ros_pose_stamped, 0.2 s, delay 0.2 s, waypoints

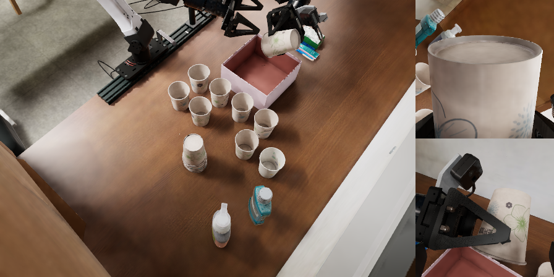R 338 -87 302, 84 47 -27, 50 -86 5, 92. L 406 -70 249, 24 -97 -2, -59 -16 79, 66. Camera 665 -661 871, -30 35 -89, 76 65 0
right_pose: {position: {x: 0.3385, y: -0.0868, z: 0.3022}, orientation: {x: -0.764, y: -0.223, z: -0.589, w: 0.136}}
right_gripper: {position: 0.0918}
left_pose: {position: {x: 0.4056, y: -0.0704, z: 0.2491}, orientation: {x: 0.697, y: -0.147, z: 0.306, w: 0.631}}
left_gripper: {position: 0.0665}

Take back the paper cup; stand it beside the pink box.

right_pose: {position: {x: 0.3488, y: -0.0910, z: 0.2722}, orientation: {x: -0.733, y: -0.093, z: -0.669, w: 0.078}}
right_gripper: {position: 0.0923}
left_pose: {position: {x: 0.4056, y: -0.0704, z: 0.2491}, orientation: {x: 0.681, y: 0.205, z: -0.039, w: 0.702}}
left_gripper: {position: 0.0609}
